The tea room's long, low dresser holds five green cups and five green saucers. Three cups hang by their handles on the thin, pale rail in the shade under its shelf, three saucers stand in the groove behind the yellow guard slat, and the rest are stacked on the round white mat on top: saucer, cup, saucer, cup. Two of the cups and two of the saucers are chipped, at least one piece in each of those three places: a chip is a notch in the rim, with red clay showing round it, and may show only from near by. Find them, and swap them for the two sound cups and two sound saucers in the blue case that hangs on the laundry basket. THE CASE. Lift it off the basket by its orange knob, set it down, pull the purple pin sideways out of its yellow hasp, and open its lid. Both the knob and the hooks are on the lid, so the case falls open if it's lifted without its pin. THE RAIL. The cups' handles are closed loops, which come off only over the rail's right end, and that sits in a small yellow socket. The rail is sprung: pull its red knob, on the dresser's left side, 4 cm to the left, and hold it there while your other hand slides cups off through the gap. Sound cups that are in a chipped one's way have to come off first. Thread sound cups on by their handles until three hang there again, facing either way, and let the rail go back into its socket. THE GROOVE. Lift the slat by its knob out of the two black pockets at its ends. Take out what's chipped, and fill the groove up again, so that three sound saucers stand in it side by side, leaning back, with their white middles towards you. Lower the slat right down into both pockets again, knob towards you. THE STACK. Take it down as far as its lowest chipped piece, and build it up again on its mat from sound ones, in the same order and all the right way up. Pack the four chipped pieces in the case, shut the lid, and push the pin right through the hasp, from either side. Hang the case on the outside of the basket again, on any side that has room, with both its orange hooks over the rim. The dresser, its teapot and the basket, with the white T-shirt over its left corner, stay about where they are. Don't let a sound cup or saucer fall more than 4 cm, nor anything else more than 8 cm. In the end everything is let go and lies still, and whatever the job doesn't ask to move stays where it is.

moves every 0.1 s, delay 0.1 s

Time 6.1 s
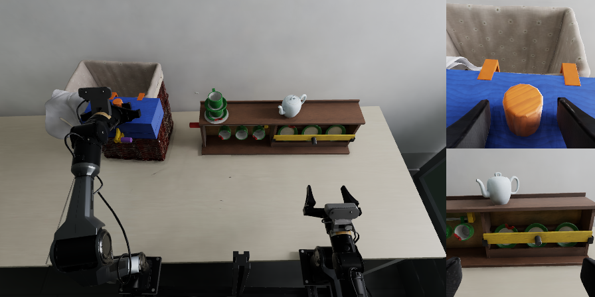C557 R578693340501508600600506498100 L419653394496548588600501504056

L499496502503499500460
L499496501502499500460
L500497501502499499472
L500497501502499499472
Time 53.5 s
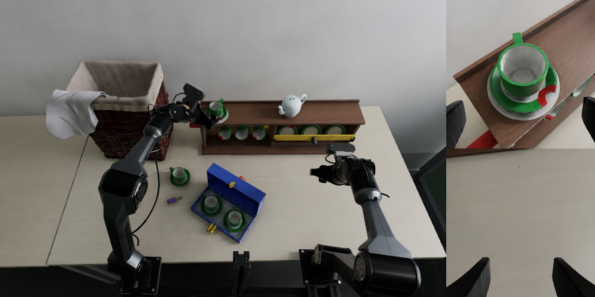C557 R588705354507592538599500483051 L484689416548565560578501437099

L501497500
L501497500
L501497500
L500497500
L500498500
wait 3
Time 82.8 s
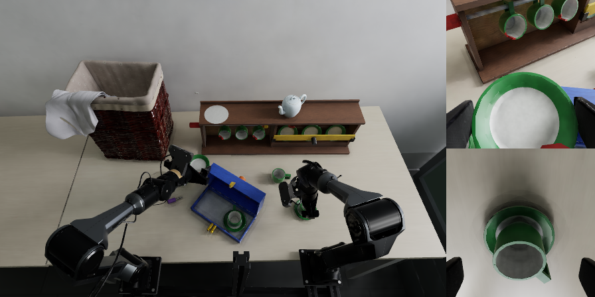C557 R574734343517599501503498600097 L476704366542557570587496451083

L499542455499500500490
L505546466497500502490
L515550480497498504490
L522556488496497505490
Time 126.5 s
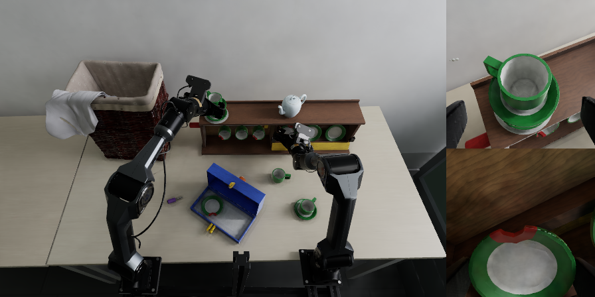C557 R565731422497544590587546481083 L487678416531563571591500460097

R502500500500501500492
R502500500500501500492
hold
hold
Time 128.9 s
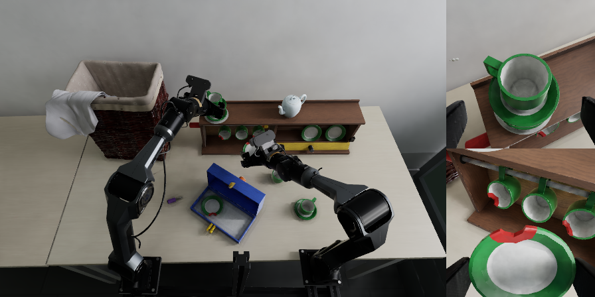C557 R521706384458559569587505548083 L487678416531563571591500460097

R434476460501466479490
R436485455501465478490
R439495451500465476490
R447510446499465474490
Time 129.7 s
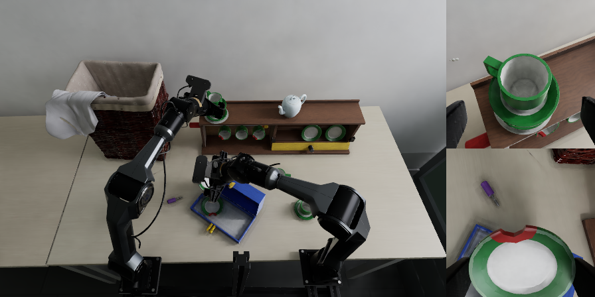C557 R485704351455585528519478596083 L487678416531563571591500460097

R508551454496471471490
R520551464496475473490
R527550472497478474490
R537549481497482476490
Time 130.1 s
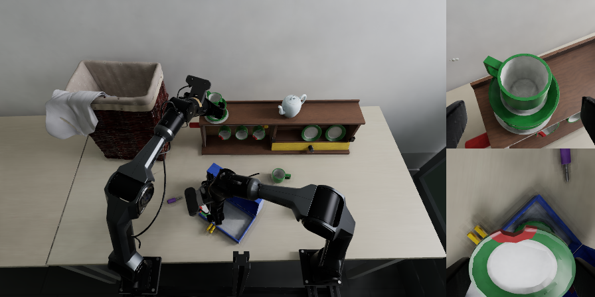C557 R487719335475596511480483597083 L487678416531563571591500460097

R543549488496484476490
R545543494497488479490
R545537499498490481490
R537527503499494486490
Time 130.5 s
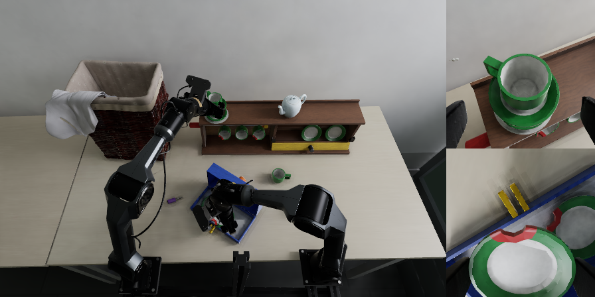C557 R498733331496600505461494592083 L487678416531563571591500460097

R529519505499496489490
R518511504500498493490
R512507503500499495490
R509505501500500496490
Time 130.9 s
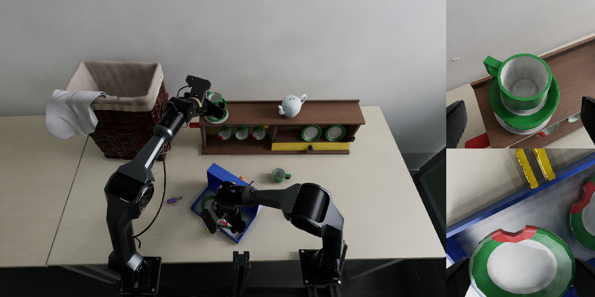C557 R505738332505600505456498590083 L487678416531563571591500460097

R508504501500500497490
R508504501500500497490
R508504501500500497490
R507503501
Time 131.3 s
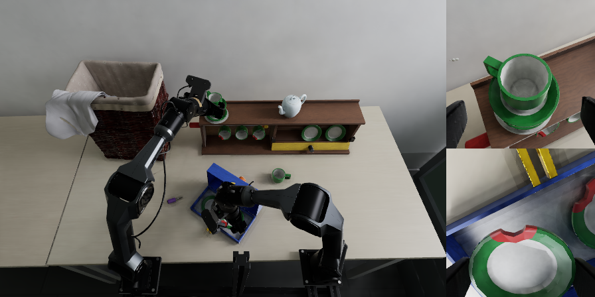C557 R506739332506600505456498590083 L487677416531563571591500460097

R505502501
R503501500
hold
hold
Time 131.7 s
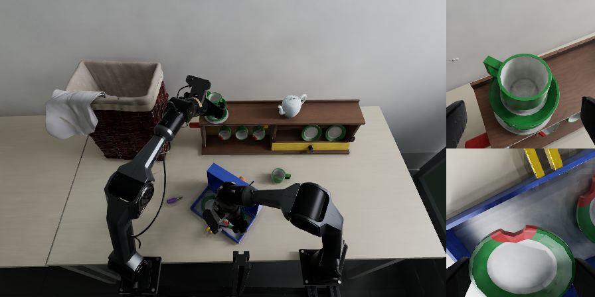C557 R507739332508600505456499590083 L487677416531563571591500460097

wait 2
R499506499
R498513498500502500490
R497516498
R496517499
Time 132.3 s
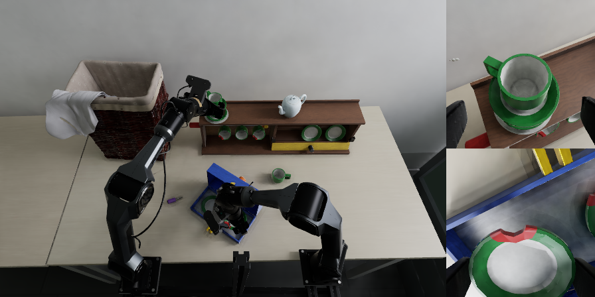C557 R509742332510599504456501590083 L487677416531563571591500460097

R495514500
R495512500
R495510500
R495509500
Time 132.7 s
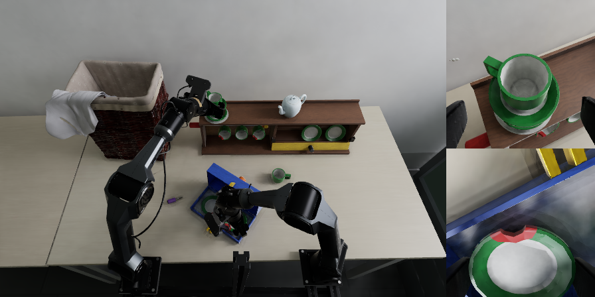C557 R509746332510599504457501590083 L487677416531563571591500460097

R495506500
R495503500
R495503500
R495504500
R495504500
R495503500
R495503500
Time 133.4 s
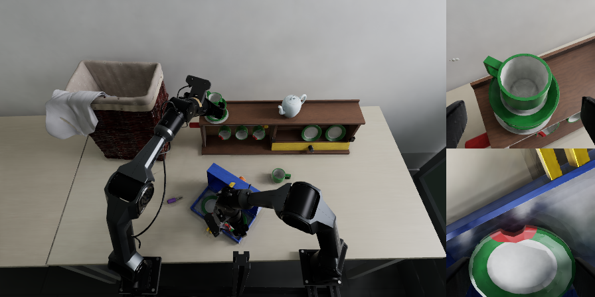C557 R508747332510599504457501590083 L487677416531563571591500460097

R496503500
R497503500
R498503500
R498503500
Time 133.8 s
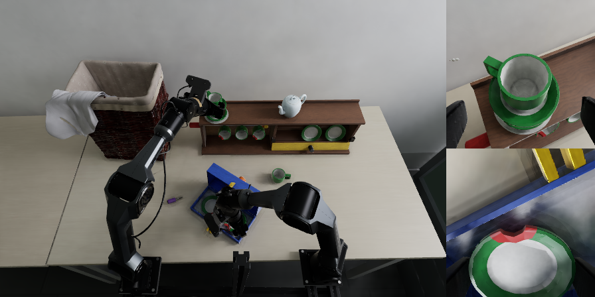C557 R508747332509599504457500590083 L487677416531563571591500460097

R498503500
R498503500
R498503500
R498503500
R498503500
R498503500
R498503500
R498503500500501501514 L495504494499495491494
R498503500500501501509 L490509487497490483494
R498492499 L487515481496483471486
R499480498 L484519480496477462489
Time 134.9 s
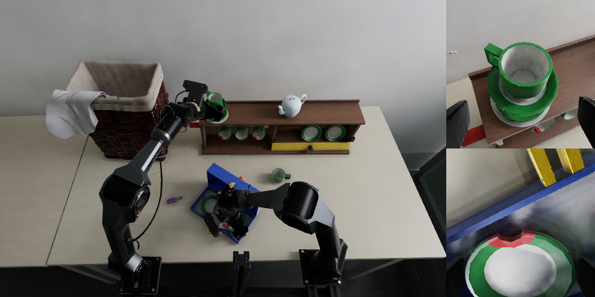C557 R507748332508600505458499591092 L486680413533561572593491464089

R498471497 L482522483496473457485
R497463498 L481523488497472456489
R497465498 L480524493498471457485
R498471497 L479525496498470458489
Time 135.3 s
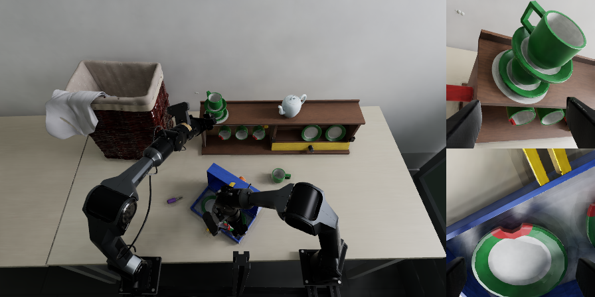C557 R507743332508600505457499590092 L480689406535549580586450492069

R499479497 L478526499499468459485
R499484498 L478526501499468459485
R499487498 L481528506499468461488
R499487498 L483532509498469462495
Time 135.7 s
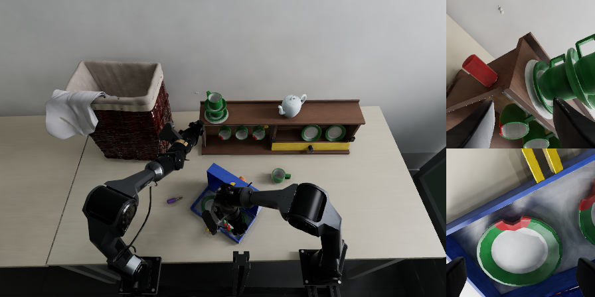C557 R507740332509599505457499590092 L473697405523535591553418518047

R499487498 L487530510498473467500
R499487498 L490527510498476471500
R499490499 L494520508499483478500
R499494499 L497514507500487484500
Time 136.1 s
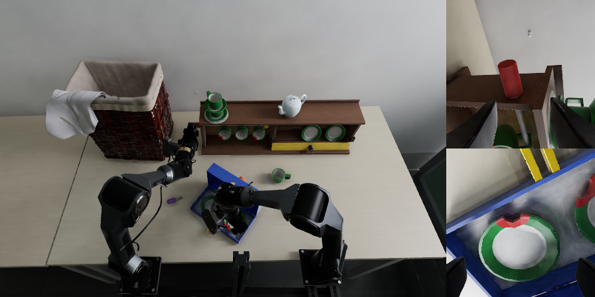C557 R506738332508600505458499591092 L469706408507531595514406530044

R500498499 L499507505500493491500
L501504504500497496500
L501503502
L501503502
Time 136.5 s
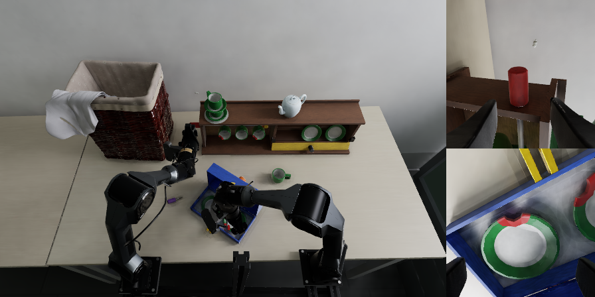C557 R506737332508600505458499591092 L468707409502530595502405530044

L502503502
L501503502
L501503501
L501502500
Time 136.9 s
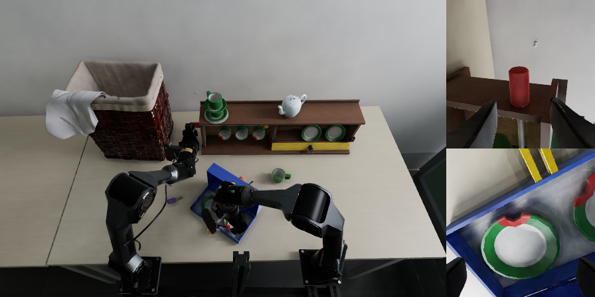C557 R506737332508600505458499591092 L468708410502530595501405530044

hold
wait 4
L498503509
L497507517500499500500
L497509522
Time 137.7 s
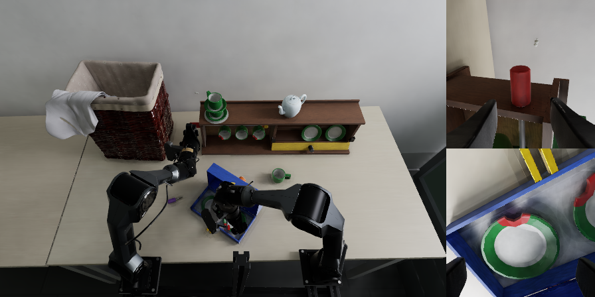C557 R506737332508600505458499591092 L469709411502530595501405530044

L496509523
L497508522
L499507521
L499506517
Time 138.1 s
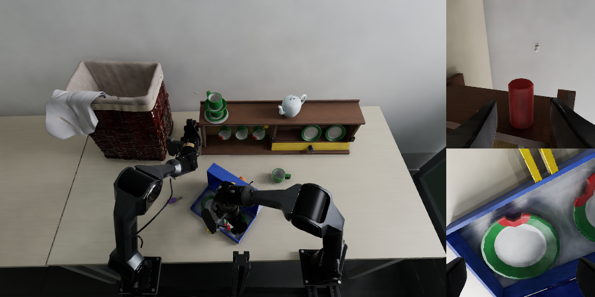C557 R506737332508600505458499591092 L468711418500529596500404529044

L499506514
L499504509
L498503505
L498502502499501501492
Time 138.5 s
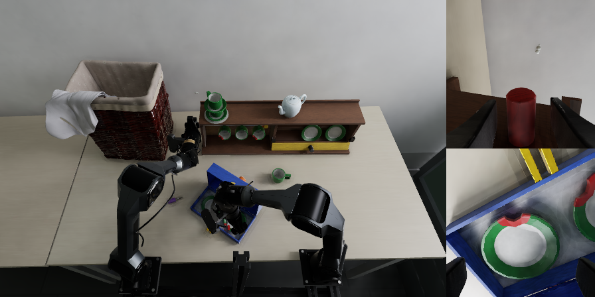C557 R506737332508600505458499591092 L468712422501530596499404530044

L498502501499501501492
L498502501499501501485
L498502501500501501485
L498501500500501501485
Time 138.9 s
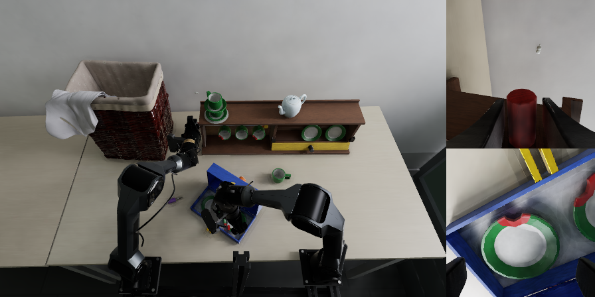C557 R506737332508600505458499591092 L468713423501530595500405530028

L499500500500500500485
L499499500500500500486
L499499500500500500492
L499500500500500500492
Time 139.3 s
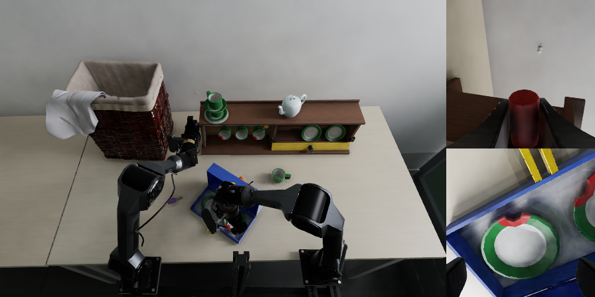C557 R506737332508600505458499591092 L468713423501530595501405530023

L499499500500500500492
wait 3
L492500500
L484500500
L477500501
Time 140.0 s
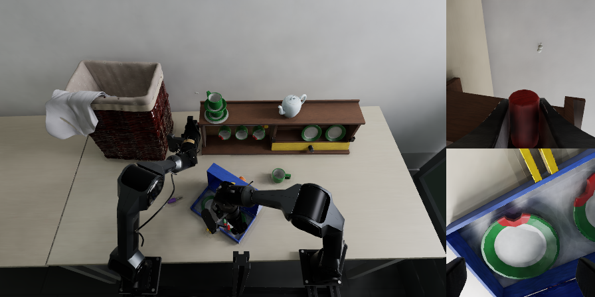C557 R506737332508600505458499591092 L468713423502530595501405530023

L472500501
L471500501
L470500501
L473500501
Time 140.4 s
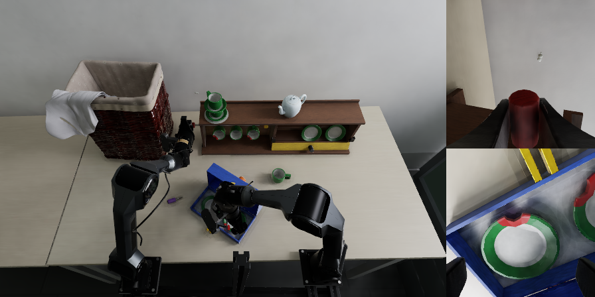C557 R506737332508600505458499591092 L462713423504530595501405530023

L475500501
L481500500
L485500500500497500490
L486500500500497500490
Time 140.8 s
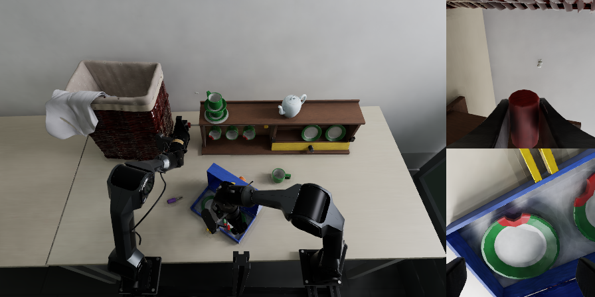C557 R506737332508600505458499591092 L458713423505530595502405530023

L486500500500496500490
L486500500500496500490
L486500500500496500490
L487500500500497501490
L488500500500497501490
L487500500500497500490
L487500500500497501490
L487500500500497500490
L488500500500497501490
L487500500500497501490
L487500500500497501490
L487500500500497500490
L488500500500497501490
R488491500502501504492 L487500500500497500490
R477482500503503508492 L487500500500497501490
R464466507505508517500 L487500500500497501490
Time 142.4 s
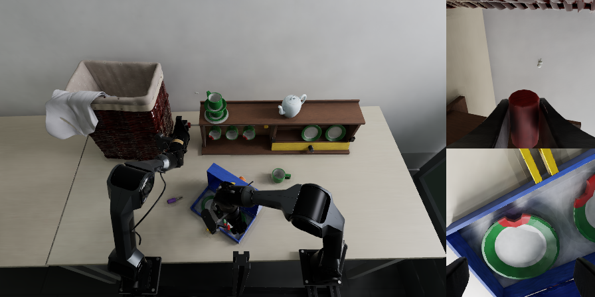C557 R505736331507600506458498591086 L458713423505530595502405530023

R456453513507512523500 L487500500500497501490
R461446522506517528500 L488500500500497500490
R467444529506520531500 L488500500500497501490
R481447538504524532492 L487500500500497501490
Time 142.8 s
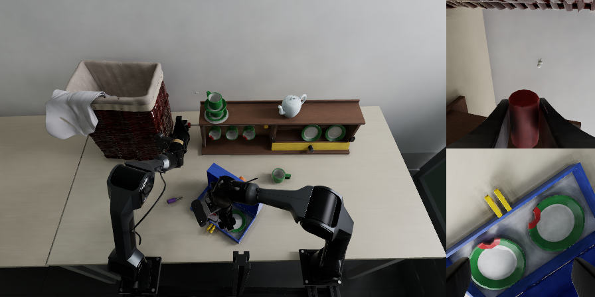C557 R494723334485598512471484594084 L458713423505530595502405530023

R490450545503527532492 L487500500500497501490
R503458551502529532494 L487500500500497501490
R511466554501530531500 L488500500500497501490
R518474558501531530500 L487500500500497501490
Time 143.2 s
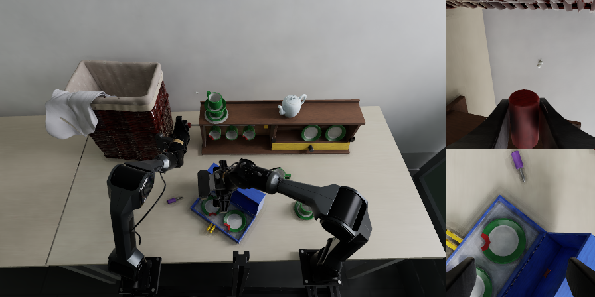C557 R491708348457587524506476597075 L458713423505530595502405530023

R521477560502532530500 L488500500500497501490
R526484561503534528492 L488500500500497500490
R529489561504534527492 L487500500500497501490
R532498560505535523494 L487500500500497501490
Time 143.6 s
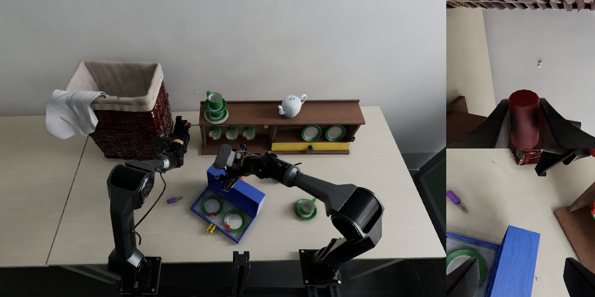C557 R498703367444571543547485587069 L458713423505530595502405530023

R535505558506536520500 L487500500500497501490
R533511552506536516500 L487500500500497500490
R524512536504526509500 L488500500500497501490
R526515535503527506500 L488500500500497500490
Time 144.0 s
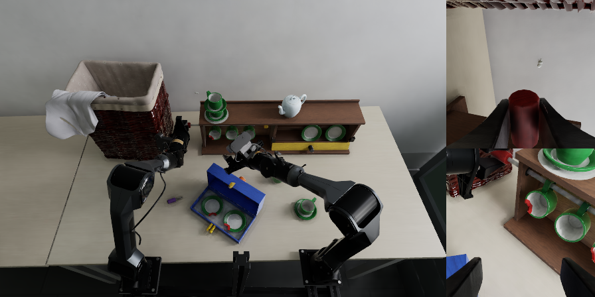C557 R507704383451556567578495562065 L458713423505530595502405530023

R529518537503530505500 L487500500500497501490
R533522540503535506500 L487500500500497501490
R532522538503536505500 L488500500500497501490
R528518536504536504500 L488500500500497501490
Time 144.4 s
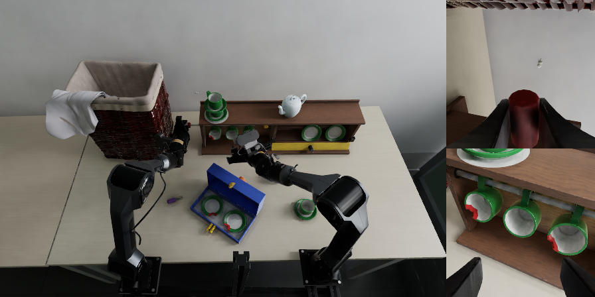C557 R516711395474552581595498532065 L458713423505530595502405530023

R522514534504529504500 L487500500500497501490
R518512532503523502500 L487500500500497501490
R510510527502513501500 L487500500500497500490
R506508523502506501500 L488500500500497501490
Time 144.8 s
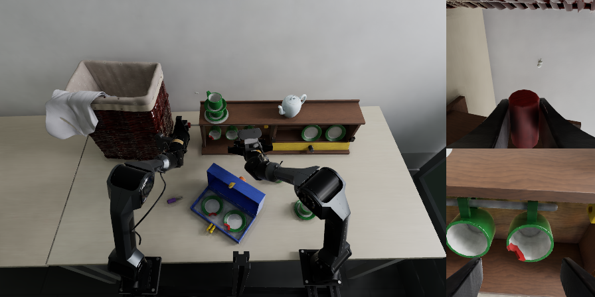C557 R522717405498549587600501502065 L458713423505530595502405530023

R504504516 L487500500500497500490
R502501511 L488500500500497501490
R500498507 L487500500500496500490
R499498506 L487500500500497501490
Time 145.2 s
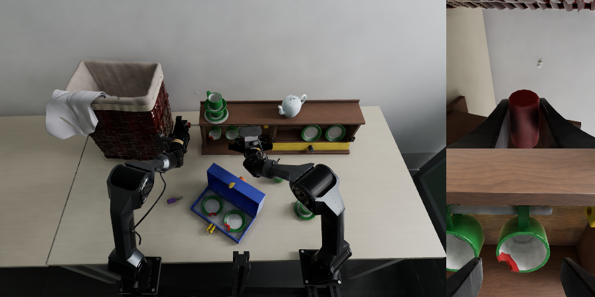C557 R524719408501549587600502498065 L458713423505530595502405530023

R499498506 L488500500500497501490
R499498506 L487500500500497501490
R500499504 L487500500500497501490
R500500502 L488500500500497501490
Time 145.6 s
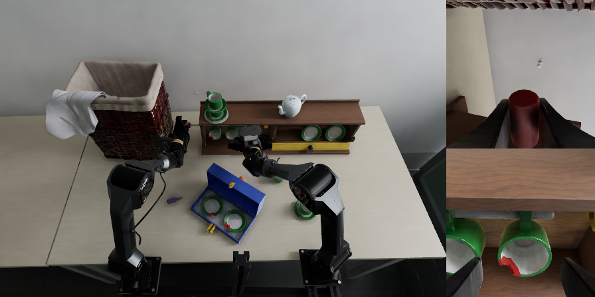C557 R523718409501548588600502498065 L458713423505530595502405530023

L488500500500497501490
L488500500500497501490
L487500500500497501490
L487500500500497501490
L487500500500497500490
R503502505 L487500500500497500490
R504505509501501499500 L487500500500496501490
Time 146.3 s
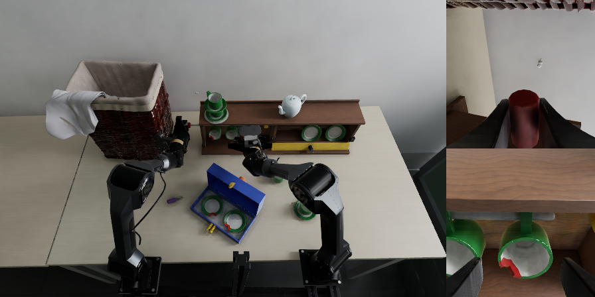C557 R523719410501548588600502498065 L458713423505530595502405530023

R504506513 L487500500500496501490
R502507513 L488500500500497501490
R501507514 L488500500500497501490
R500507514 L488500500500497501490
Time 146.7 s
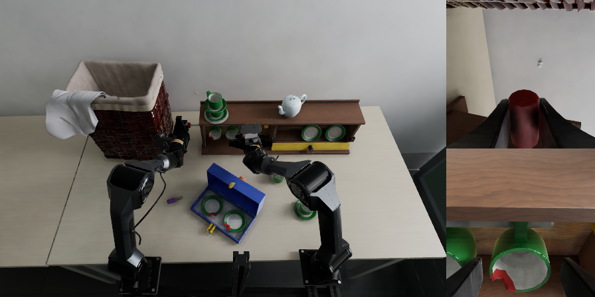C557 R524721414502547588600501497065 L458713423505530595502405530023

R499507512 L487500500500497501490
R498507510 L487500500500496501490
R498505506 L488500500500496501490
R497503502 L488500500500497501490
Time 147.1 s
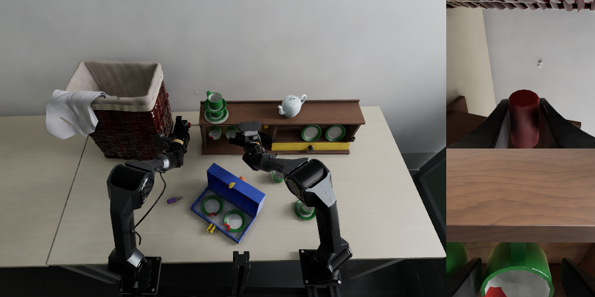C557 R525722418503546589600501496065 L458713423505530595502405530023

R497502500499498500492 L488500500500497501490
R497501499500498500492 L487500500500497501490
R497502499499499500485 L487500500500497501490
R498502499499499500485 L487500500500496500490
